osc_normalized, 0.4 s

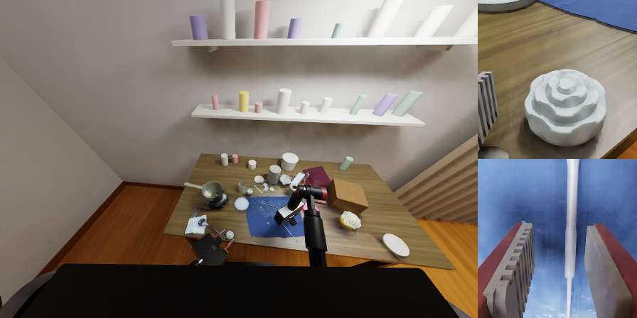R 406 -237 32, 0 0 -100, -52 86 0, 22. L 327 66 27, 69 -63 -35, -67 -74 1, 60. Base. Camera 106 -2 784, 73 2 -69, 1 -100 -1

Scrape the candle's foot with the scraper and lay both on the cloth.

[-0.013, 0.012, -0.026, 0.000, 0.000, 0.000, 0.36, 0.006, -0.007, -0.025, 0.000, 0.000, 0.000, -0.72, 0.000, 0.000, 0.000]
